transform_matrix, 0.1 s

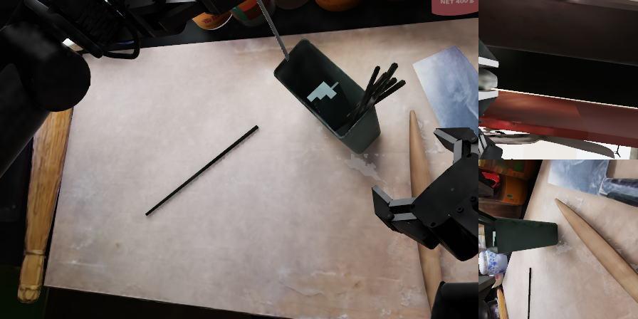R 281 -156 174, 54 54 -64, -71 70 -1, 81. L 450 7 316, 1 -100 8, -99 0 13, 25. Camera 144 -195 735, 23 39 -89, 9 -92 -37
right matrix: -0.447 -0.711 0.543 0.281 -0.460 0.703 0.542 -0.156 -0.767 -0.008 -0.641 0.174; gripper: 0.081
left matrix: 0.132 -0.991 0.010 0.450 0.081 0.001 -0.997 0.007 0.988 0.132 0.080 0.316; gripper: 0.025

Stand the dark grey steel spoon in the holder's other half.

right matrix: -0.447 -0.710 0.544 0.281 -0.460 0.704 0.542 -0.156 -0.768 -0.008 -0.641 0.174; gripper: 0.082
left matrix: 0.136 -0.991 0.011 0.447 0.091 0.001 -0.996 -0.007 0.986 0.136 0.091 0.297; gripper: 0.000
